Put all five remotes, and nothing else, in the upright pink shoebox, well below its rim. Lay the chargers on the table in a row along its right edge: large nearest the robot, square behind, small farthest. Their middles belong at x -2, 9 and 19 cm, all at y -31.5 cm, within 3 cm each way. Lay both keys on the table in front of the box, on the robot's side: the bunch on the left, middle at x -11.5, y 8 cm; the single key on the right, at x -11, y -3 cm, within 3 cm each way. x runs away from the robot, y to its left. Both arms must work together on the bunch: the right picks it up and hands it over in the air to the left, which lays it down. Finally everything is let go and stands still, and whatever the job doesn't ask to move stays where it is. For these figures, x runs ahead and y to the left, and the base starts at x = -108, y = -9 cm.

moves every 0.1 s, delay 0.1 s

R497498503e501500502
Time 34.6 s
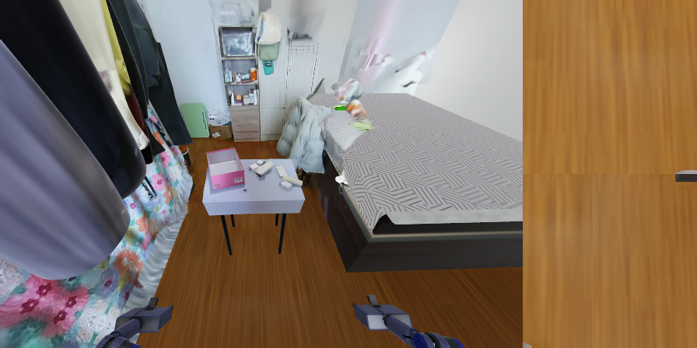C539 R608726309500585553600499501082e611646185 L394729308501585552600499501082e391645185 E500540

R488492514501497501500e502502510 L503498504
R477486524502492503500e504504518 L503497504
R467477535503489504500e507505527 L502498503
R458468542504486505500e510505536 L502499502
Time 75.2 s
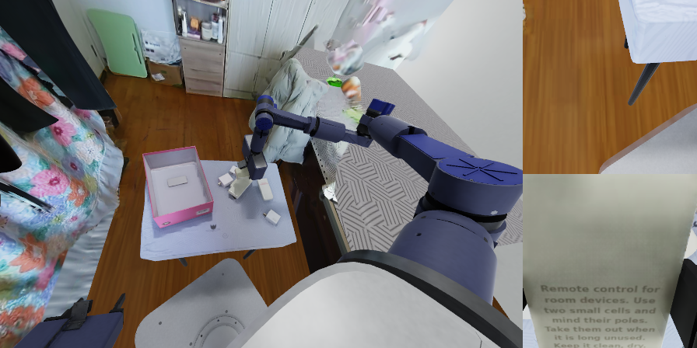C553 R523654356504600508467494594048e607579358 L439659245494577563599499511082e427634119 E460562

R417498495502497500490e417526488
R422497485500498499490e419522481
R428495476499498498490e422517475
R436495469498497497490e428512470
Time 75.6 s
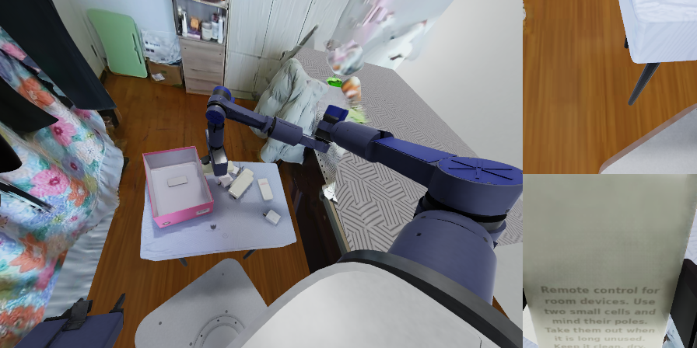C553 R491654354505599511464492593048e574589353 L439659245494577563599499511082e427634119 E460562

R445494463497497497490e435508468
R454494462497498496490e444504468
R463494463497498496490e452501469
R472495467497497497490e463500473
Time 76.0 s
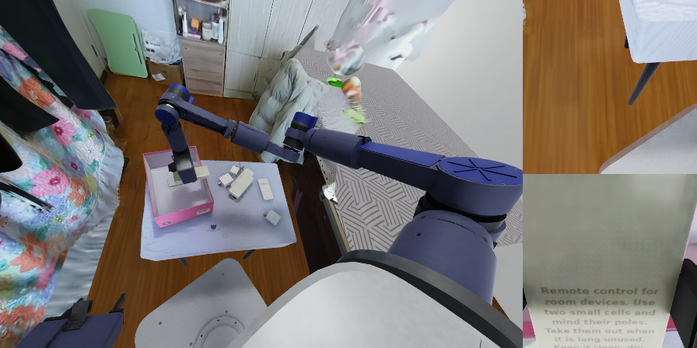C553 R469652340510599507460497592048e548592341 L439659245494577563599499511082e427634119 E460562

R481496475498498497490e474499480
R489497485e485499488
R496499493e495500495
hold
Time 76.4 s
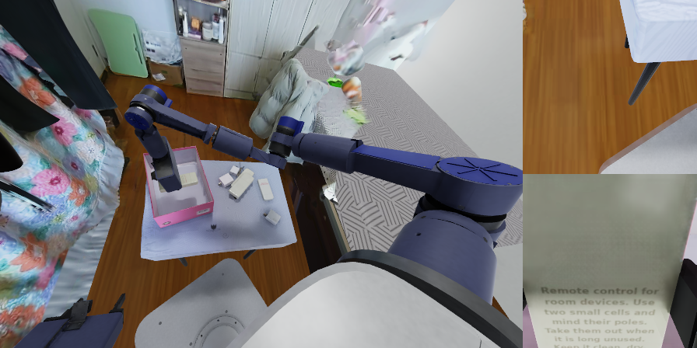C553 R462650331513599505458501591048e538592333 L439659245494577563599499511082e427634119 E460562

hold
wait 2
R500506500
R500511500
R500513501
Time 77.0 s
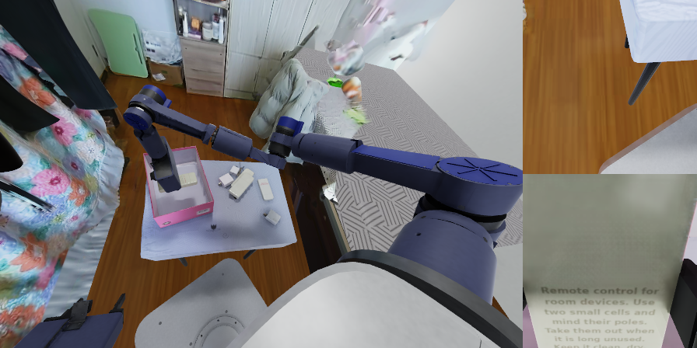C553 R462651331513599506458500591048e538592332 L439659245494577563599499511082e427634119 E460562

R500514500
R500514500
R500514500
R500514500
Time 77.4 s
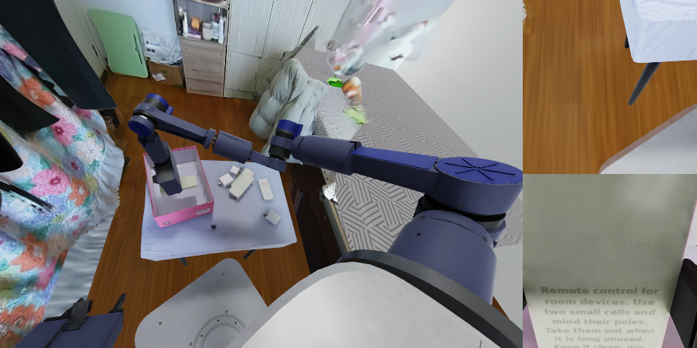C553 R462657331513599506459500591048e539594332 L439659245494577563599499511082e427634119 E460562

R500514500
R500514499
R500514499
R500514500
